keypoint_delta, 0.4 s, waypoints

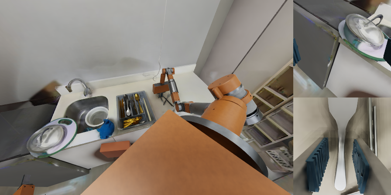R 131 736 690, 0 100 0, 96 0 30, 25. L -601 610 1, -65 36 67, 61 -27 74, 88. Base. Head -45 48. Camera 755, -1 74 67, 100 1 0

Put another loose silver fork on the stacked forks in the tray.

R498504501525501507476501492 L500500501499501500499501499 B500500500 E501499
